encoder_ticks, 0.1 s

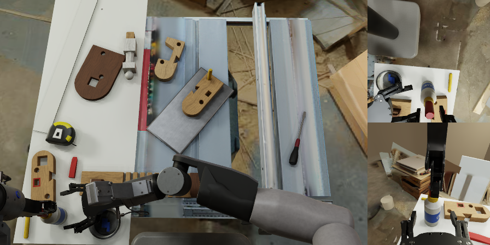R joints 44 9 -82 -83 38 6 29, 245 295 79, -22 94 -26, 97 22 0, 68. L joints -20 110 29 -129 11 -51 -63, 236 344 125, 1 1 -100, -12 99 1, 39. Camera 172 32 909, 33 0 -95, 1 -100 0
2553,2151,1118,1100,2483,2121,2379,68,1816,3304,2376,580,2178,1469,1328,39

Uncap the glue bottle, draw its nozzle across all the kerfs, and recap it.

2547,2115,1109,1139,2475,2112,2373,70,1817,3299,2381,580,2183,1471,1331,40
